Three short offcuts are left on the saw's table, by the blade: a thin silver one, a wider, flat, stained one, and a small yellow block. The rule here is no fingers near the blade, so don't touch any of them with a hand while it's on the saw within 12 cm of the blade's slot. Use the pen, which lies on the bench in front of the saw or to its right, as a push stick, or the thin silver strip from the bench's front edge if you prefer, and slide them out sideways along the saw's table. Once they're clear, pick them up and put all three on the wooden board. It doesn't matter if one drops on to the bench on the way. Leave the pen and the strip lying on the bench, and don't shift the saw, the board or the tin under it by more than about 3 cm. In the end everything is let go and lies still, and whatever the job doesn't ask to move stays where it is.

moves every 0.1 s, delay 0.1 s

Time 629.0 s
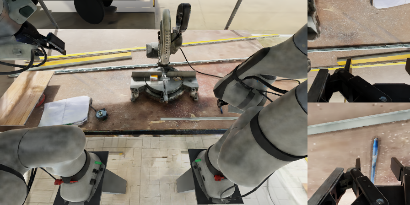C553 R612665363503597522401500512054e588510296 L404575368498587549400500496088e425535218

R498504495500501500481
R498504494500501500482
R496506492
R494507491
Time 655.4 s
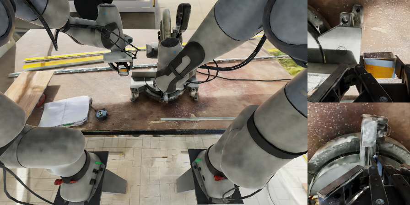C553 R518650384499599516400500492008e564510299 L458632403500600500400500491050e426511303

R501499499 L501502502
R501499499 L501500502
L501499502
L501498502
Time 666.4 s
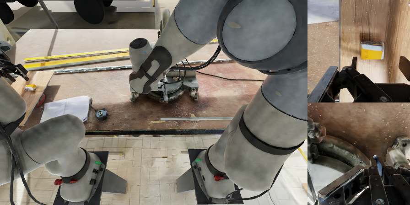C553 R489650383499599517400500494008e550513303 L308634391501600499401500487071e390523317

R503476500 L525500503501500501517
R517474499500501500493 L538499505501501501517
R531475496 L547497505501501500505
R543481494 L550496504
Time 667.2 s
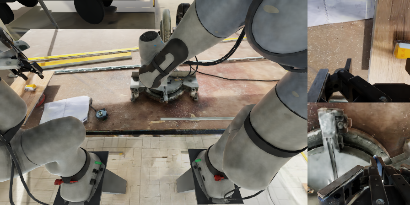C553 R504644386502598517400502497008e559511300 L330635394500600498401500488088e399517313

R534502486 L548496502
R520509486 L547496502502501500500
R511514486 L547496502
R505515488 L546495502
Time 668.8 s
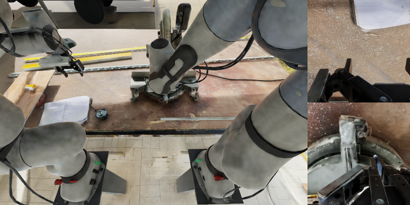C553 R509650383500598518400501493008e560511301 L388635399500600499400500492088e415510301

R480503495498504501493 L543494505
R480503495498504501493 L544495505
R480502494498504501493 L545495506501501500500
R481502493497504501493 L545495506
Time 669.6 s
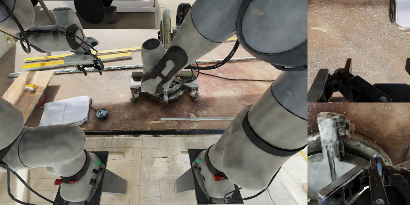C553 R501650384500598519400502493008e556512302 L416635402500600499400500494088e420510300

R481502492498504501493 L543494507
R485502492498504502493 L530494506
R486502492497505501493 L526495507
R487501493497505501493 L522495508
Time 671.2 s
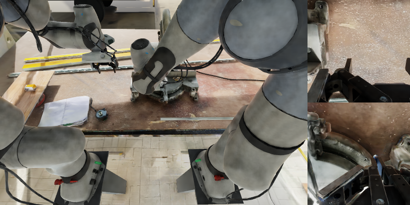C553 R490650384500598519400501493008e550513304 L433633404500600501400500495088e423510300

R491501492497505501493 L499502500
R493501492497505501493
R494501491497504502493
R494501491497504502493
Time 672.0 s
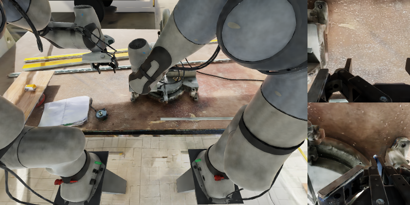C553 R488650382500599516400500496008e550514303 L433633405500600500400500495088e422510301

R501500502
R501500502
R501500502
R502500502
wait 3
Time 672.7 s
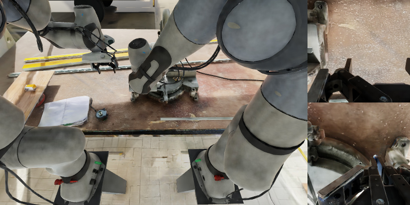C553 R488650382500599516400500497008e550514303 L433633405500600500400500495088e422510301

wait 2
R507494498
R514488497
R524479494500498500493
R532470490500497500493
R541469489500494500493
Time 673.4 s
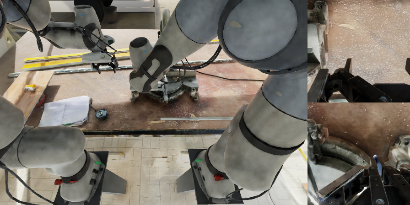C553 R491649383500599516400501499008e551513303 L433633405500600500400500495088e422510301

R549473488500491501493
R555481489501489501493
R558487491501489500493
R557491491501489500493
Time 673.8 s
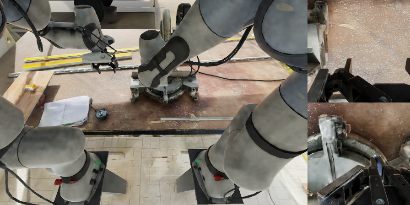C553 R504643383500599515400501493008e562510298 L433633405500600500400500495088e422510301

R554492492501488501493
R552493493501488501493
R551492494502488501493
R550492494502488502493 L513501501
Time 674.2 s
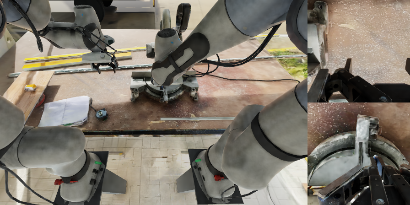C553 R519642383500599513401502486008e570509295 L433633405500600500400500495088e423510301

R549492494502488502493 L526502502
R549492494502488502493 L539503504
R548492493502488502493 L548504506
R548492493502488502493 L552506508
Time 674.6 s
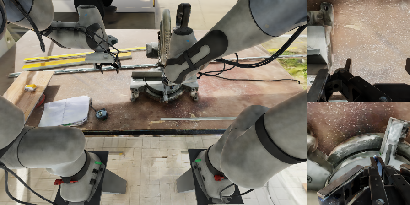C553 R533642384499599512402501478008e577508292 L441633404500600501400500497088e424510301

R547492492502489502493 L552508509
R547493492502489502493 L551510510
R546493492502488501493 L550511511
R543495493502489501493 L550514511
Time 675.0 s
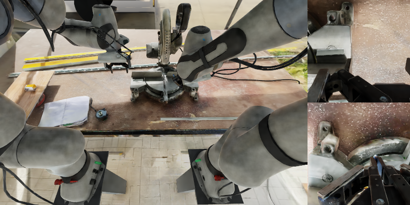C553 R548642385497599511404501471008e584508289 L456633405499600502400500497088e426511303

R539497495502489501493 L549516511
R525497494502491501493 L536514510
R519500495502492501493 L532518509
R514501496502493501493 L527520508
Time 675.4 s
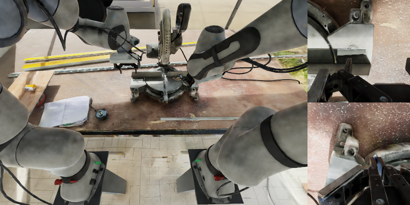C553 R558642385496599511406500466008e587509288 L467635406499600501400500497088e428513308

R514502498502493501493 L526522507
R511501498502494501493 L523519507
R508502499502494501493 L521519507
R506502500502494501493 L519519508
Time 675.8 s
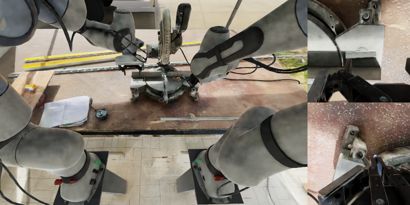C553 R562643385496599510407500463008e588509288 L472639406499600500400499497088e429514312

R504502501503494501493 L517518508
R503503502503495501493 L516518507
R502503502502495501493 L516517507
R502504502502495501493 L516516507
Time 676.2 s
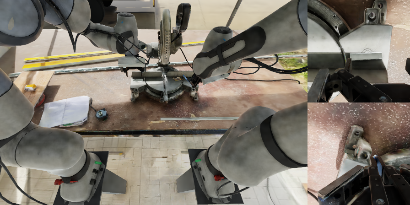C553 R565643386495599511408500462008e589509288 L474642406499600500400499497088e430516314

R502505502502495500493 L516516507
R502504503502496500493 L515515506
R500504502502497500493 L513513506
R499503502502497500493 L511511506
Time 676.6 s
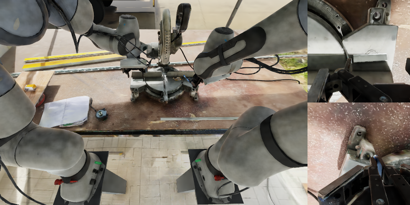C553 R566644386495599511408500461008e589509288 L476644406499600500400499497088e431516316

R498502502502497501493 L509509506
R497501501502497501493 L509509506
R497501501501497501493 L508508505
R497501501501497501493 L505507504
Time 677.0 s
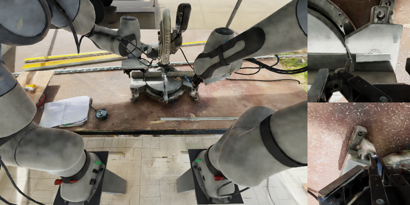C553 R566644387495599511408500460008e589509289 L477645407499600500400499495088e431517317

R497501500501497501493 L502504503
R498501500
R498502499 L498498501
R499502498 L498497500
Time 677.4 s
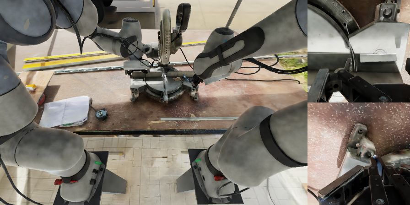C553 R566644387495599512409500458008e589509289 L479647408500600500400500495088e432518319

R499501498 L498498499
L498498498
L499498498
L499498497
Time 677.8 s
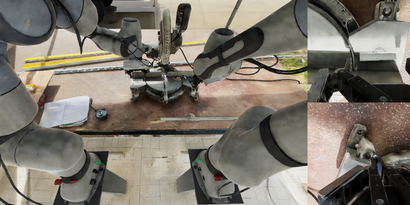C553 R565645387494599512409500458008e588509289 L478647409500600501400500495088e432518319

L499498497
L498498498
L498498498
L498498498
L498498498
L499498497
L499499497
L498499497
L498500497
L499501497
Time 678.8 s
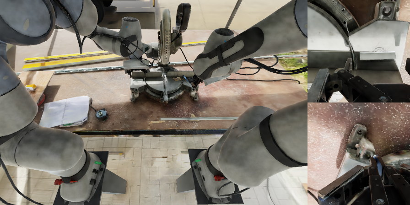C553 R565645387494599512409500458008e588509289 L478646408500600501400500495088e432518319

L499501498
hold
hold
hold
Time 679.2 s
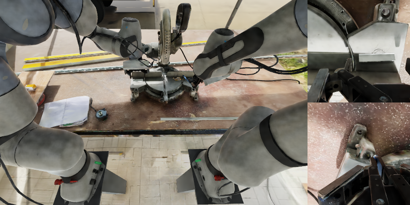C553 R565645387494599512409500458008e588509289 L478646408500600500400500495088e432518318

hold
L499502501
L499505501
L498506501
L499509501
L500511502499500500500
L501511503
L502513504
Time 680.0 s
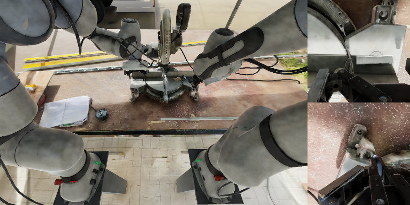C553 R565645387494599512409500458008e588509289 L477647407499600500400499494088e432518318

L503515505
L503516505
L504518506
L505519507
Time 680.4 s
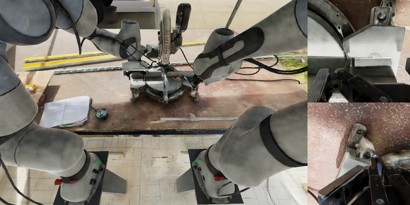C553 R565644387494599512409500458008e589509289 L476649406498600499400498494088e432518319

L505518507
L506516507
L506514507
L506513507
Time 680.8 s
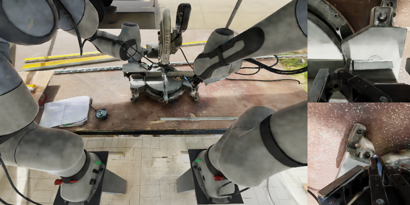C553 R565644387494599512409500458008e589509289 L476651406498600498400498495088e432519320

L506512507
L505512507501499498491
L505513507501499498491
L505513507501499498492
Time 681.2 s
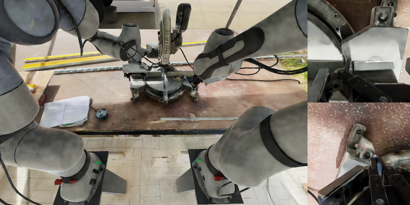C553 R565644387494599512409500458008e589509289 L476652406499600499400498495080e432519321

L506513507
L506514507
L506514507
L506514507
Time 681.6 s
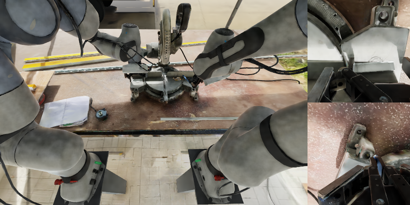C553 R565644387494599512409500458008e589509289 L476653407499600499400499495080e432519321

L505515506
L505516506
L505517506
L505518506
L505520506
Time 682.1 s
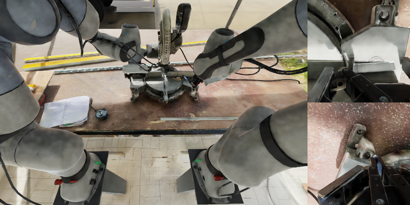C553 R565644387494599512409500458008e589509289 L476653407499600499400499495080e432520321

L506518506
L506518506
L500500500500500500500
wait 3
R500506500 L501498500
R501512501 L502495500
R500516501 L504495505
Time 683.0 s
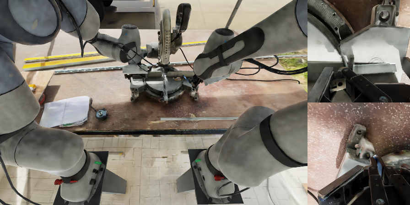C553 R565645386494599511409499458008e589509289 L476654407499600499400499495080e432520322

R500518503 L505496509501499499500
R501516505 L506497509
R502513507501499497493 L506499508
R499512507501499496493 L505500507
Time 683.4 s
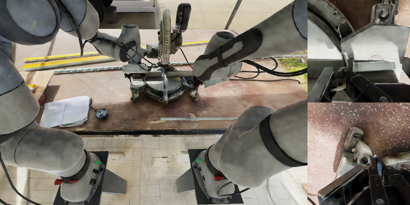C553 R565647385492599511409497459008e588509290 L476652407499600500400499495080e432519321

R496511507501499497493 L505500507
R493511505501500497493 L505500507
R492510503501500497493 L505500507
R492509501501501497493 L505501506
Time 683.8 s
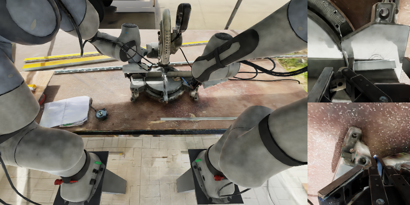C553 R563648385492599511409497458008e587509291 L476652408499600500400499495080e432519321

R491508500501502497493 L504502504
R493507502501502497493 L503504502
R494506502501502497493 L503505501
R495506501501503497493 L503505501
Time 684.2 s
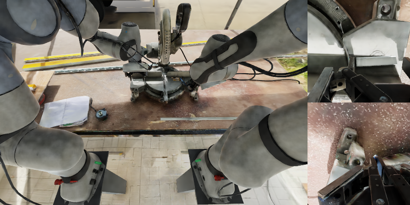C553 R561649383492599511409497459008e587509291 L477652409500600501400500494080e432520322

R495506502501502496493 L502504501
R495505501501502496493 L502502500
R495504500502501496493
R498504501502501496493
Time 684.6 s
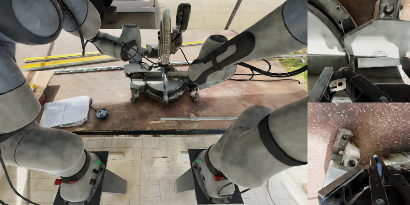C553 R558649382492599511408497461008e586509291 L477653409500600500400500494080e432520323

R501504502502501496493 L500498499
R502503503502500497493 L500498499
R503503503502500497493 L499498499
R503503503502500497493 L499498499
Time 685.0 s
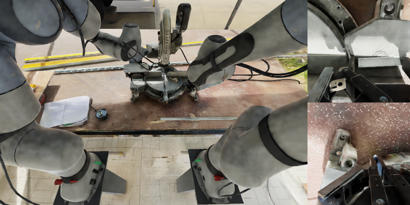C553 R557649382492599511408497461008e586509291 L477653409500600500400500494080e432521323

R503503503502500497493 L499499499
R502503503 L499498499
R502503502
R502503502
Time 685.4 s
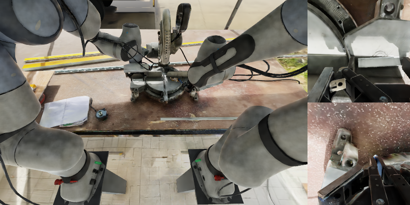C553 R558649382494599513408499461008e586509291 L477653409500600500400500494080e432521323

R502503502
R502503502
R502502502
R502502501
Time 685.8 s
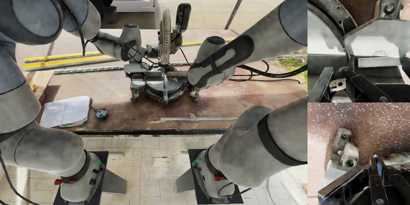C553 R558650383494599513408500461008e585509291 L477653409500600500400500494080e432520323

R501501501
hold
hold
hold
